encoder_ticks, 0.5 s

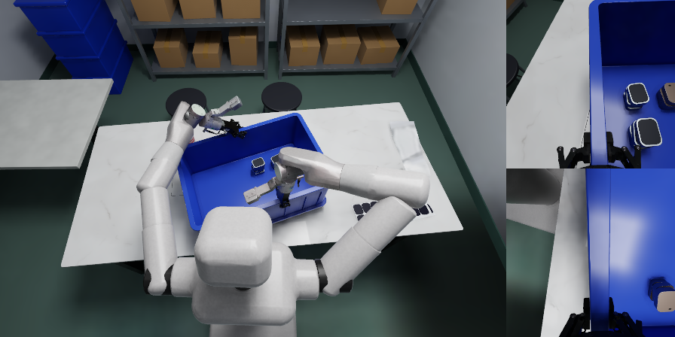R joints 135 39 -126 -121 52 42 59, 298 -128 243, -2 5 -100, 95 31 -1, 20. L joints -93 16 100 -33 -63 21 -60, 648 25 253, 25 -71 -66, -95 -32 -1, 20. Camera -105 -40 1193, 51 2 -86, -1 -100 -2
3585,2491,616,673,2638,2520,2721,20,990,2234,3182,1675,1326,2282,1363,20

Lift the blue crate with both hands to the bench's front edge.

3514,2484,767,565,2912,2789,2469,0,1002,2154,3195,1752,1345,2202,1249,0
